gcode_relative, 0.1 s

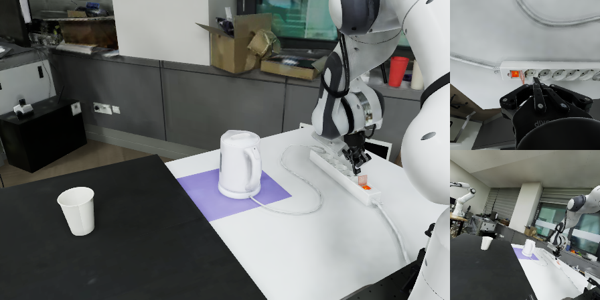R 527 -419 72, -5 -32 -95, 99 -16 0, 0. Camera -142 438 650, 78 -44 -45, -49 -87 0

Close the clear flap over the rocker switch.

G4 P0
